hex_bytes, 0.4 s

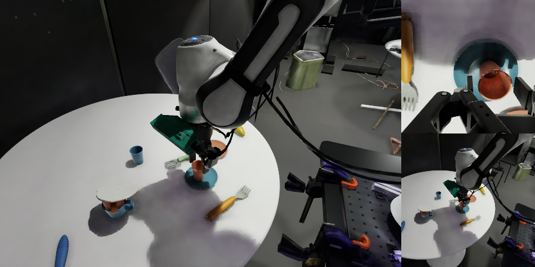R -5 476 478, 0 100 0, -66 0 75, 55. Camera 533, 0 60 80, 100 0 0

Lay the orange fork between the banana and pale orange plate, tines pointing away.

7F57EF7638008008004BD
